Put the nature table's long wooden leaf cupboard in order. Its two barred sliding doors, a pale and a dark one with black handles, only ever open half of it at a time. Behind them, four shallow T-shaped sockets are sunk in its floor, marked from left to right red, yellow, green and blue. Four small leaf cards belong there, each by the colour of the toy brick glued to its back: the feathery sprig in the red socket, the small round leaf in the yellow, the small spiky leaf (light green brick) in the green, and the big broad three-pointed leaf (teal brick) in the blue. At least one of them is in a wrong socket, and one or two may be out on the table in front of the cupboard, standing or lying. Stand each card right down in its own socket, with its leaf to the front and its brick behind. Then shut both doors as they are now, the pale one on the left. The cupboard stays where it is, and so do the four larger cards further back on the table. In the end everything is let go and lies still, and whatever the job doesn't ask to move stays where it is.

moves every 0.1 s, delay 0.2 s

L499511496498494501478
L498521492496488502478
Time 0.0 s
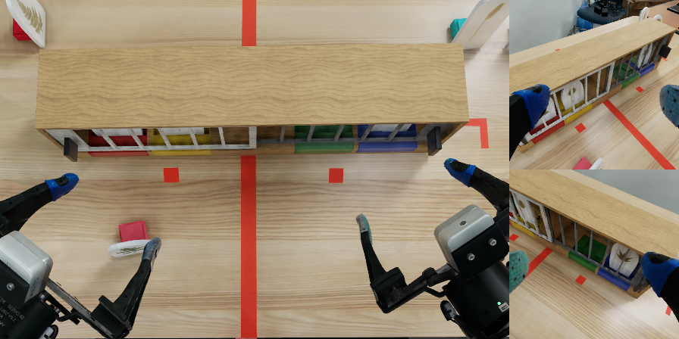C578 R535657281455536582585490552095e562623186 L467649276560523577579496439094e430621183

L498537485493480502488
L497547482491475502500
L497555477489472502500
L497557477489471503500
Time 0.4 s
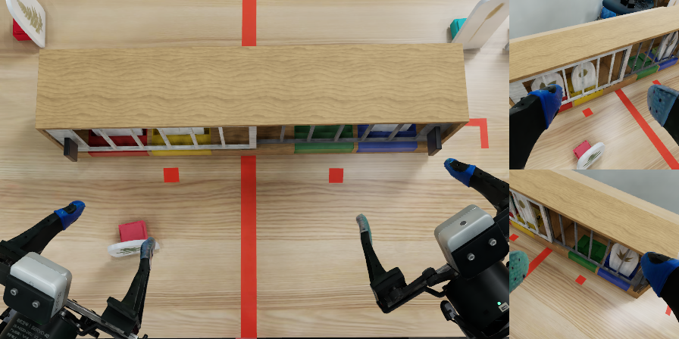C578 R535657281455536582585490552095e562623186 L465659273541529587591497458073e438621179

L497557477489472503500
L498554478490474502500e528512507
L498544488495480502500e514516513
L499536495498486503500
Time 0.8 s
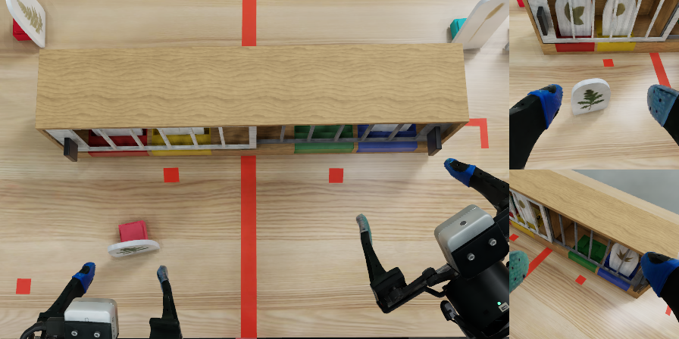C578 R535657281455536582585490552095e562623186 L463681263502543590600497499073e455623176

L498525505504491502500
L498518511507494501500
L496510509505497502500e495514515
L498504505e491507507
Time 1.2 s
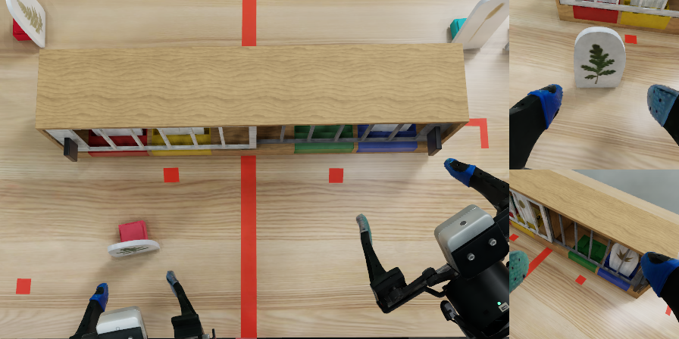C578 R535657281455536582585490552095e562623186 L463693262484542589598500518073e461629181

L501500503
L500500502
L498499502
L498499502
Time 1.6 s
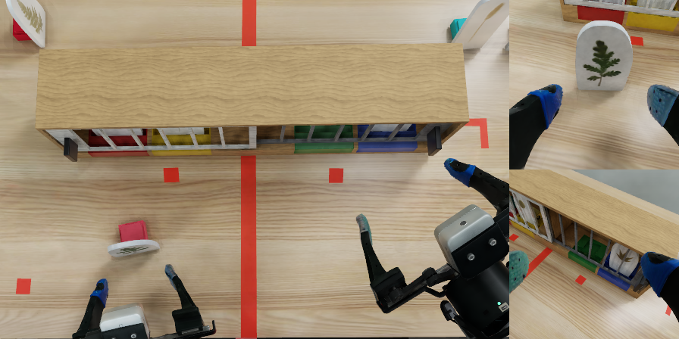C578 R535657281455536582585490552095e562623186 L462695263481540590598500520073e460632184

L499499502
hold
hold
hold
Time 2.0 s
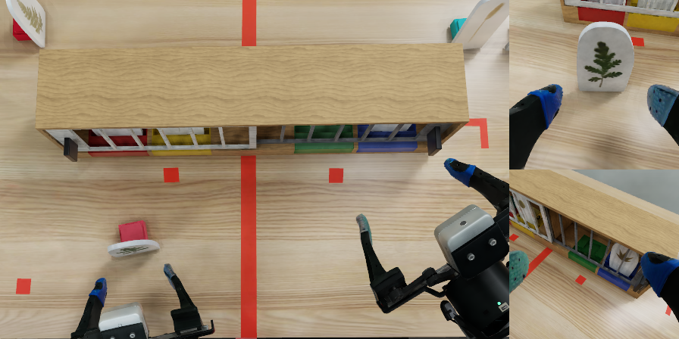C578 R535657281455536582585490552095e562623186 L462695263481539590598501520073e460633185

hold
L498504511
L496508521500501500500
L495509523
L495509519e486511519
L496507510e487507512
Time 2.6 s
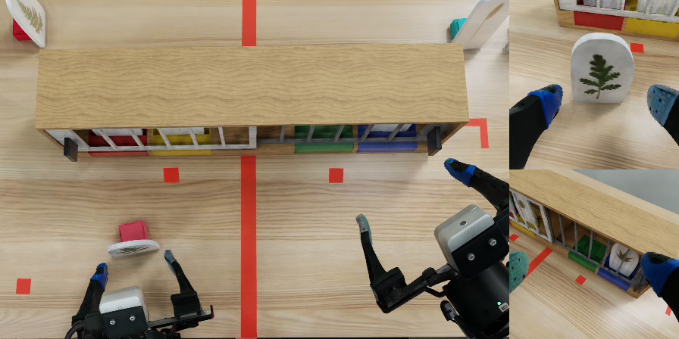C578 R535657281455536582585490552095e562623186 L462697270483538591598500519073e458635189

L501502504
L503501499
L501501498
L501501498
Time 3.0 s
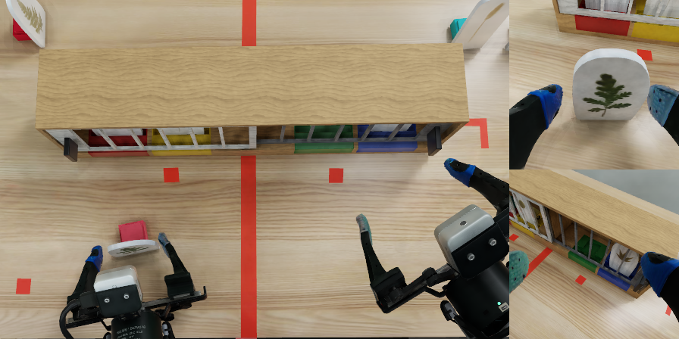C578 R535657281455536582585490552095e562623186 L460698273482539591598501519073e456637192

L501501498
L501501498
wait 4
L500500500500500500471
L500500500500500500471
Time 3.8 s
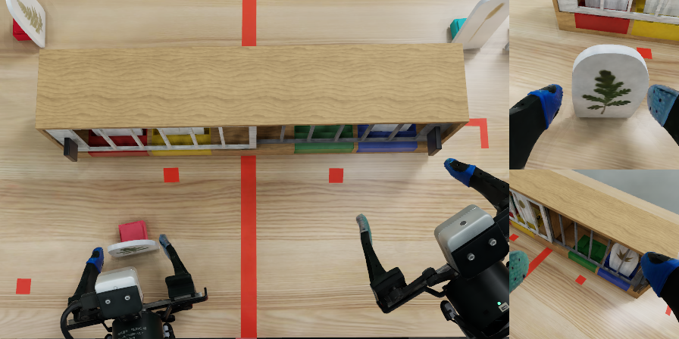C578 R535657281455536582585490552095e562623186 L460699272482539590598501519073e456637192

L500500500500500500483
L500500500500500500489
L500500500500500500489
L500500500500500500489
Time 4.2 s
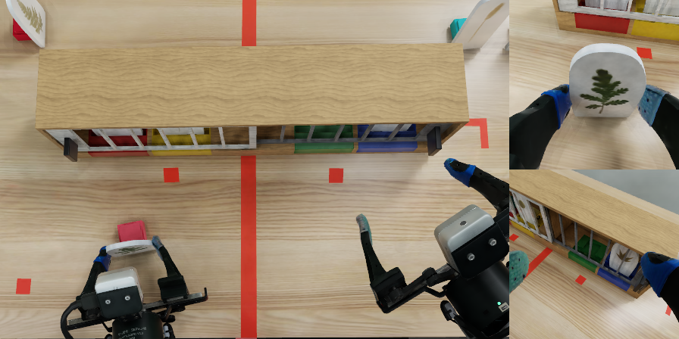C578 R535657281455536582585490552095e562623186 L460699272482539590598501519055e455637192

L500491500
L500482500
L501474507501502500490
L499471513
L499459520501503500490e479495496
L500450524501504499490e477495498
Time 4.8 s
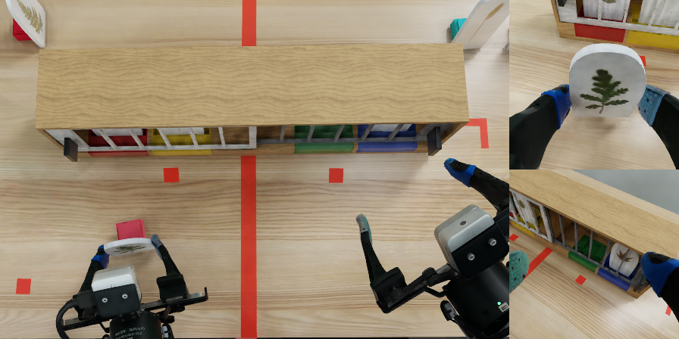C578 R535657281455536582585490552095e562623186 L460691274483540590598501518055e452635189

L500441529503506499490
L501439529503505499490
L500445528503504500490e495503507
L502450528503504500490e502507511
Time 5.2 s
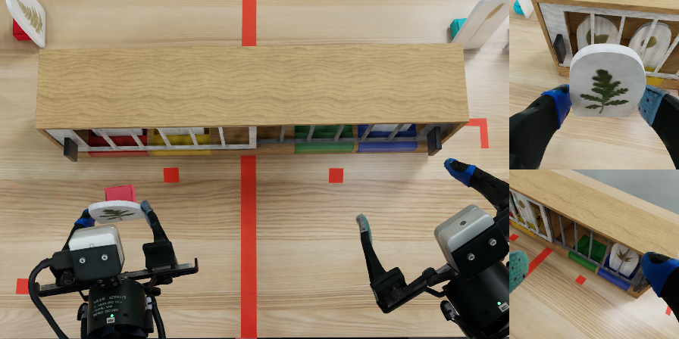C578 R535657281455536582585490552095e562623186 L460673283489543590599500512055e446634189

L499467532502503499490
L498478538503504500490
L498490543502504500490
L498497546501504501490
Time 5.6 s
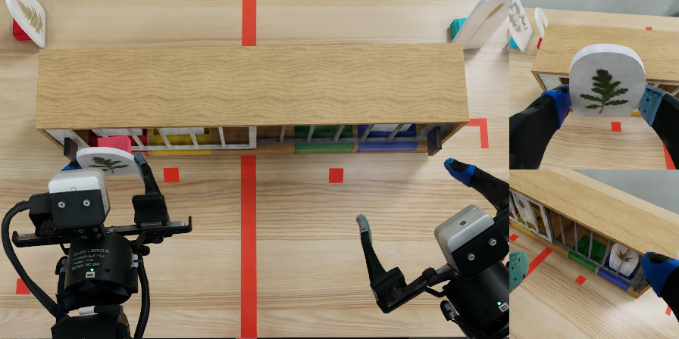C578 R535657281455536582585490552095e562623186 L461660293495541591600499506055e445637195

L498501539501503501490
L497502530501502500490
L497508516
L497510508
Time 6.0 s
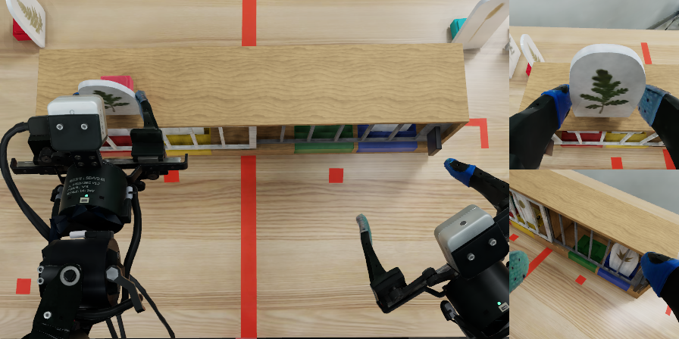C578 R535657281455536582585490552095e562623186 L462660308500540591600499501055e445642208

L499507503
L499503501
L499503500
L499502500
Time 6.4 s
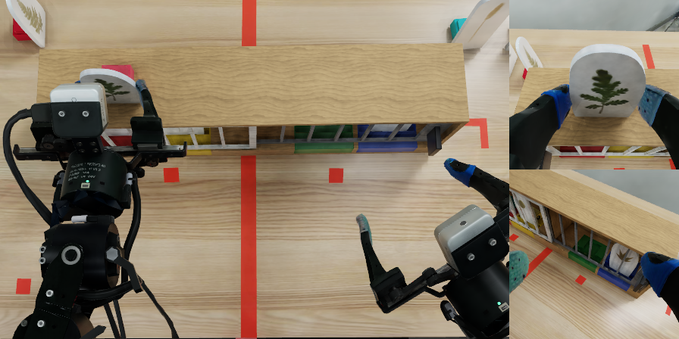C578 R535657281455536582585490552095e562623186 L461662311500539592600500500055e445642211

L499502500
L499502500
L499502500
hold
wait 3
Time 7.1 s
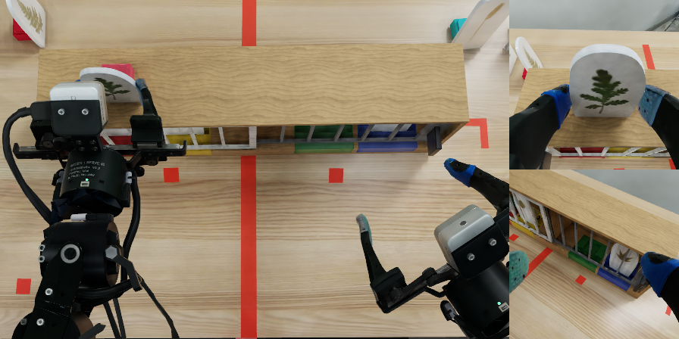C578 R535657281455536582585490552095e562623186 L461662311500539592600499500055e445642211

L500501500500500500518
L500501500500500500518
L500499500500500501513
L500495501
L501495501
